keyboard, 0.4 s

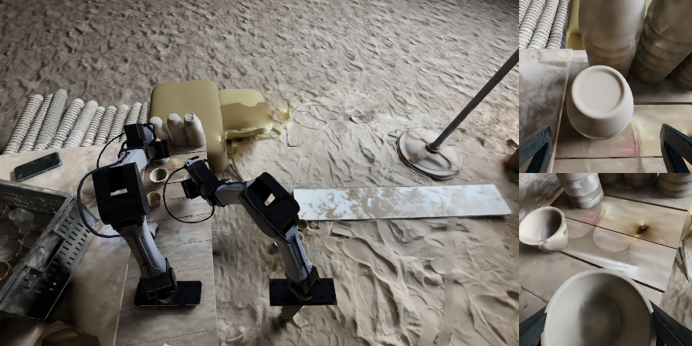R -230 868 563, -53 62 58, 81 15 57, 67. L -392 835 689, -9 70 71, 98 -4 17, 87. Camera 1427, 2 82 57, 100 -2 0

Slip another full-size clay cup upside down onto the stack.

R> d15 r19 w6 k5 e5 j16 x3 L> d27 r39 s32 k10 q9 l20 z2
